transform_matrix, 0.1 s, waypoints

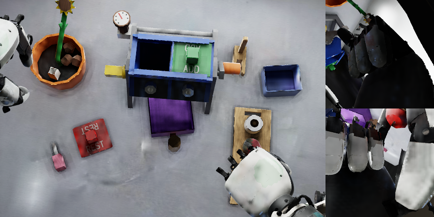R 327 -137 79, -17 18 -97, -72 -69 0, 20, tips 44 96 67, 46 49 73, 27 74 5, 40 74 -9, 51 73 -27. L 456 279 191, 2 -70 -71, 100 2 0, 36, tips 35 -104 70, 35 -42 72, 12 -75 5, 24 -76 -10, 38 -78 -26. Camera 229 24 890, 27 3 -96, 11 -99 0
right matrix: 0.671 -0.722 -0.172 0.327 -0.699 -0.692 0.179 -0.137 -0.248 0.000 -0.969 0.079; gripper: 0.020; thumb: 0.044 0.096 0.067; index: 0.046 0.049 0.073; middle: 0.027 0.074 0.005; ring: 0.040 0.074 -0.009; little: 0.051 0.073 -0.027
left matrix: -0.010 1.000 0.016 0.456 0.714 0.018 -0.700 0.279 -0.700 0.005 -0.714 0.191; gripper: 0.036; thumb: 0.035 -0.104 0.070; index: 0.035 -0.042 0.072; middle: 0.012 -0.075 0.005; ring: 0.024 -0.076 -0.010; little: 0.038 -0.078 -0.026

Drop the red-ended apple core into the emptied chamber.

right matrix: 0.675 -0.715 -0.180 0.328 -0.692 -0.699 0.179 -0.132 -0.254 0.004 -0.967 0.090; gripper: 0.000; thumb: 0.044 0.097 0.067
left matrix: -0.013 1.000 0.017 0.456 0.715 0.022 -0.699 0.280 -0.699 0.003 -0.715 0.191; gripper: 0.042; thumb: 0.035 -0.103 0.070; index: 0.035 -0.043 0.072
